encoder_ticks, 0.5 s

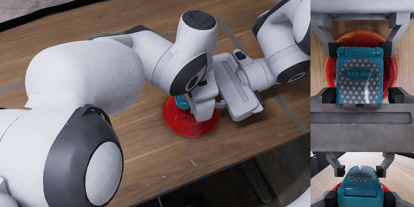R joints -34 45 3 -113 61 91 -115, 478 -321 70, 9 98 -17, 100 -9 0, 52. L joints -27 50 -25 -87 26 132 79, 481 -266 84, 0 0 -100, -100 9 0, 60. Camera 22 29 883, 50 -22 -84, -40 -92 0
1666,2560,2077,762,2743,3084,743,52,1737,2619,1767,1056,2338,3545,2949,60

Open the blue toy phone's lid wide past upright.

1667,2560,2075,761,2743,3080,743,44,1735,2624,1768,1064,2335,3543,2946,47
